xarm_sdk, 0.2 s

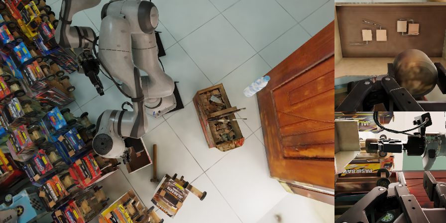R 233 144 318, -14 99 5, 1 -5 100, 29. L 199 452 248, -1 5 -100, -11 99 5, 53. Camera 13 528 1229, -7 -20 -98, -95 30 1
right.set_servo_cartesian([232.5, 144.2, 318.2, 87.2, -0.4, -171.6])
right.set_gripper_position(277)
left.set_servo_cartesian([198.8, 452.3, 248.1, 176.9, -0.4, -173.8])
left.set_gripper_position(517)

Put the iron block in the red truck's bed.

right.set_servo_cartesian([232.4, 144.2, 318.2, 87.3, -0.5, -171.7])
right.set_gripper_position(281)
left.set_servo_cartesian([200.2, 453.0, 238.8, 177.0, 0.0, -173.8])
left.set_gripper_position(122)
